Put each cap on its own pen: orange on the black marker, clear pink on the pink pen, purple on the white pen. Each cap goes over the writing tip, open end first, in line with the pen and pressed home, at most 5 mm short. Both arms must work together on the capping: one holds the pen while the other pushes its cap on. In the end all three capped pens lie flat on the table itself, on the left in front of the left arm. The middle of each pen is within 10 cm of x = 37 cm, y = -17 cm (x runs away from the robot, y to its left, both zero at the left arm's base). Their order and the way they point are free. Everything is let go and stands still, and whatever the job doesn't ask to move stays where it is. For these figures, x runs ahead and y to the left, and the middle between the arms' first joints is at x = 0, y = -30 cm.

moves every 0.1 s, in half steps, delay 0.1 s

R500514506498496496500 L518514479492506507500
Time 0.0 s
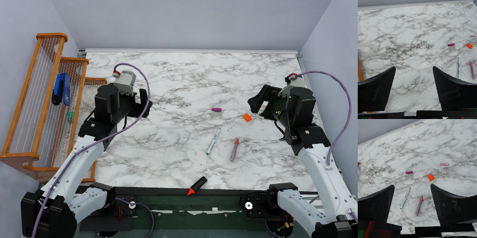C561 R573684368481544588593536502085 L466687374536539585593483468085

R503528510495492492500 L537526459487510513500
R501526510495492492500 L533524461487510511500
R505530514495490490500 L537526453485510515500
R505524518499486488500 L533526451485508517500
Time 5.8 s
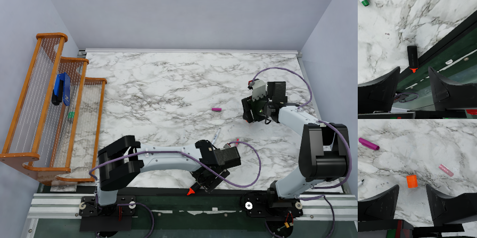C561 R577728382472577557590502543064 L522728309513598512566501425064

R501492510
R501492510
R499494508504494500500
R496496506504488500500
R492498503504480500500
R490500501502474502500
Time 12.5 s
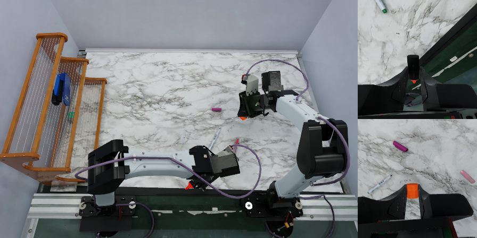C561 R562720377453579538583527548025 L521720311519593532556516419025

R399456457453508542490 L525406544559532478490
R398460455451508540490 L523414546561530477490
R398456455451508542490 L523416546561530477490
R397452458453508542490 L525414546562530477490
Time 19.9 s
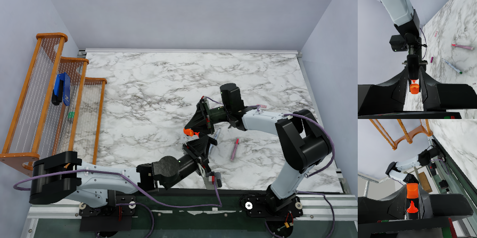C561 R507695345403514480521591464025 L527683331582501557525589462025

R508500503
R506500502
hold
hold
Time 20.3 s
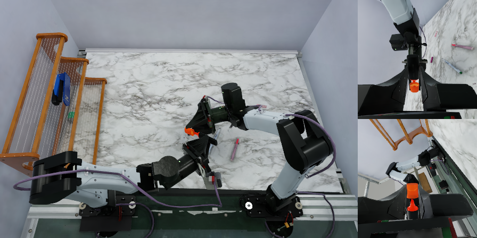C561 R508695345403515480521591464025 L527683331582501557525589462025

hold
R502500504502504498490
R505498508504508496490
R506498506504508496490
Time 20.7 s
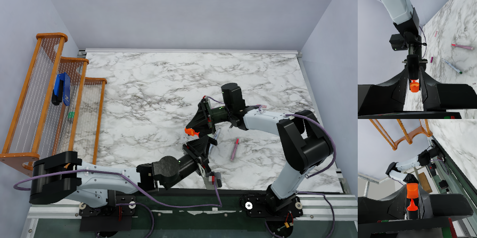C561 R508695345403515481521591464025 L527684331582501557525589462025

R506500506502508496490
R502504506500506496490
R498506506500506496490 L500506500
R498506506500504496490 L500506500
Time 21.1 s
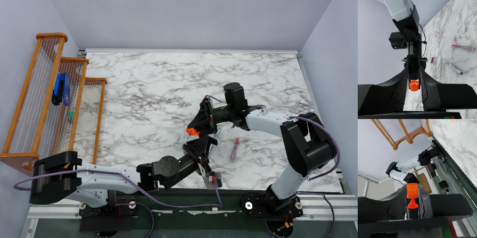C561 R509694345403515482521591465025 L527683331582500557525589463025

R498506506500504496490 L500504500
R498506506
R497504508
R497504508
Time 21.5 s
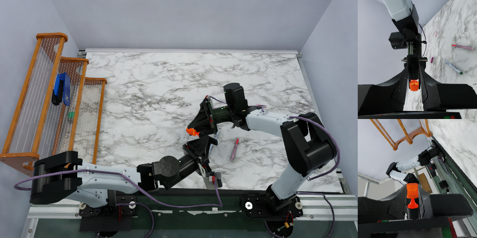C561 R509694345403516482521591464025 L527683331582501557525589463025

R497504508
R497504508
R497504508
R497504508
R496504506
R496502506
R496502506
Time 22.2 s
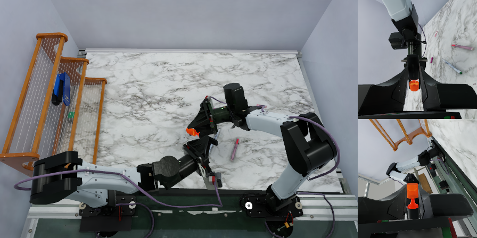C561 R509695345403516482522591464025 L528684331583501556524589462025

R496502506
R496502506
R496502506
R496502506
R498500506
R498500504
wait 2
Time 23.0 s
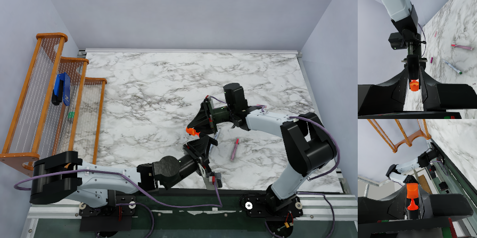C561 R509695346403518484522591464025 L528684331583501556524589462025

R500496500
R500494498
R500494498
R502494498
R504494498500496504490
R508492495
R511488491
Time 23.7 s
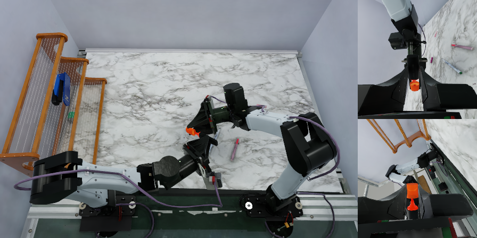C561 R509695346403518484522591465025 L528684331583501556524589462025

R519484485
R525480480
R526478478
R528484476
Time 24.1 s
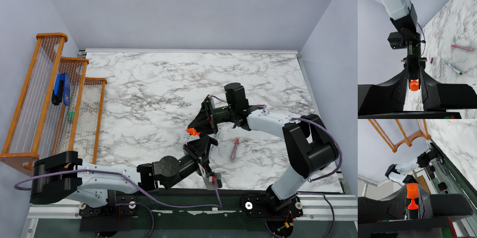C561 R510694345403518485523591466025 L527683331583500556525589463025

R526486478496498504490 L500504498
R526488478496496504490 L500504498
R525488480496496504490 L502502496
R525488480498496506490 L502502496
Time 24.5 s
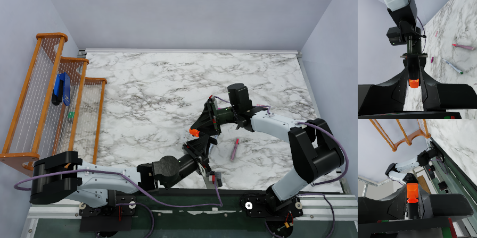C561 R512693343403519485523591465025 L527683331582501558525589463025

R521490484498496506490 L502502496
R517492487498496506490 L502502494
R515492487498494506490
R515492487498494506490
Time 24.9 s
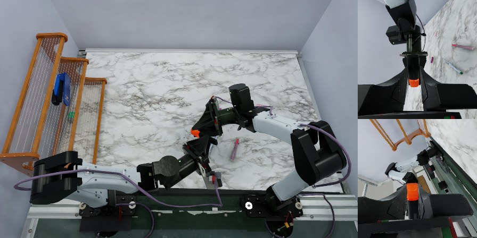C561 R513692342403519485523591465025 L527683331582501557525589463025

R513492487498494506490
R513492489498494506490
R513492489496494506490
R513490489496494506490
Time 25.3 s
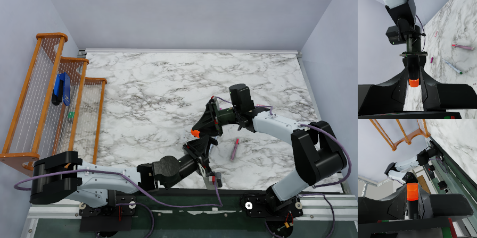C561 R513692342403519485523591466025 L528684331583501556524589462025

R524480470495486510490 L481512515496490504490
R533470451491476515490 L462524533495480510490
R543460437489468519490 L445534544491470515490
R550446422486460523490 L424542560491458519490
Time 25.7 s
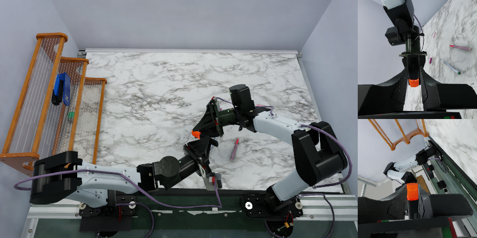C561 R514693341404522484526591467025 L528684329584502554523589460025

R547442428484464527490 L421540566493454519490
R541444435482468529490 L421540570495452518490
R523462458480482530490 L434538563497456516490
R510468475482490527490 L442530560501458512490
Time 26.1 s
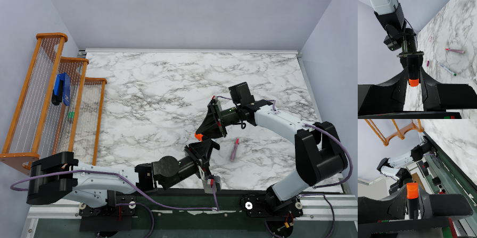C561 R517693338406526479531591472025 L529684327587503548521588457025

R501472486482494525490 L450522558503462510490
R503470486486494523490 L452522556503462510490
R501476492489496517490 L459516547505468508490
R500480494493496515490 L469514538504474506490
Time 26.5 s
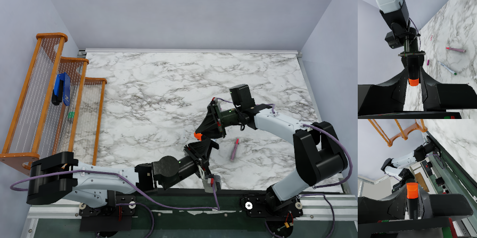C561 R516693340404520481526591466025 L528684328586503552522588458025

R498482496495496512490 L474512532504478506490
R498488498497496510490 L482510525504484506490
R498494500497498508490 L488510521504488504490
R496500502498500506490 L493510515504492504490
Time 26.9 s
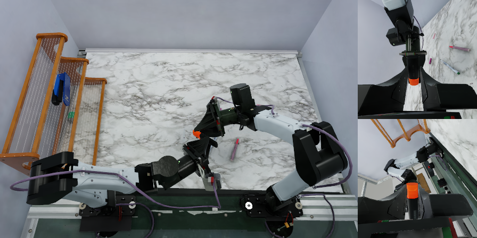C561 R515691341403518482524591466025 L527682329584501554524589461025

R494504504498502506490 L499510510504496502490
R496506504 L501510508
R496506502 L500510506
R498508502 L500510504
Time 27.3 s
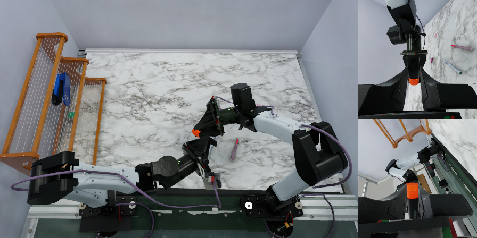C561 R514691342403517484522591466025 L527682330583501556525589462025

R498508500 L502512504
R498510500 L502512502
R498510498 L502512502
R498510498 L502514502
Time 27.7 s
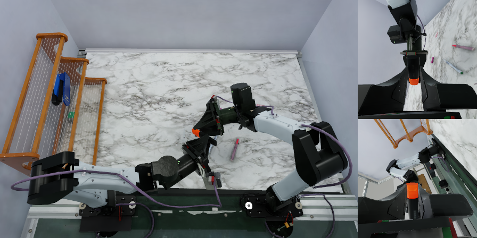C561 R514690342403517484521591466025 L527682330583500556525589463025

R498512498 L502514502
R500512498 L502514502
R500512498 L504514502
R500512498 L504514502
R500512498 L504514502
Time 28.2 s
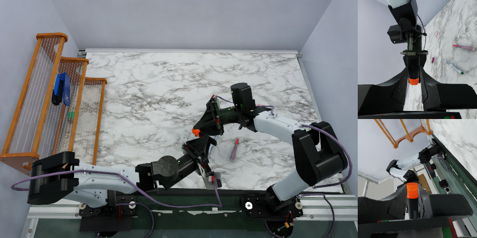C561 R514690342403517484521591465025 L527682331582500557525589463025

R500512496 L502514500
R500510496 L502512500
R500510496 L502512500
R500508496 L502512500
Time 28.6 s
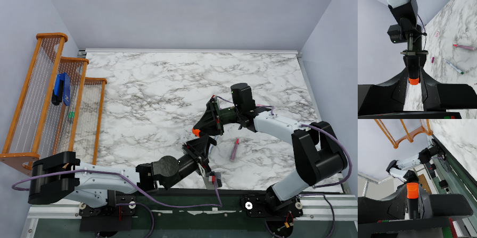C561 R514691342403517484521592466025 L527682331582500557525590463025

R500508496 L502512500
R500508496 L502510500
R500510496 L502510500
R500508496 L502510500
R500508496 L502510500
R500506496 L502508500
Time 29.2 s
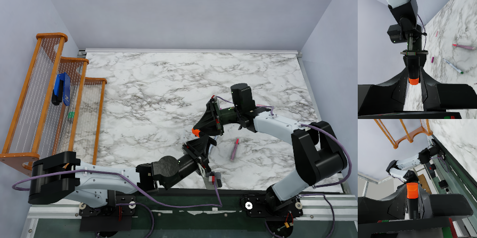C561 R514691342403516484521592466025 L527683331582501557525590463025

R500506496 L502508500
R500506496 L502508500
R500506496 L502508500
R500506496 L502506500
R500502496 L504504498
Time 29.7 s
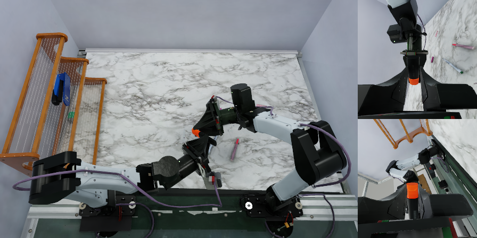C561 R514692342403516484521592466025 L527683331582501557524590463025

R500500496
R502498496
R502498496
R502498496498498500524
R500498496498498500524
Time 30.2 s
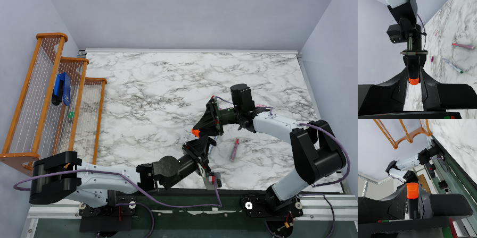C561 R514692343403516485521592466025 L527684331582501557524590463025

R500498494496498500523
R502498496
R502498496 L502496498
R502498496 L500496500
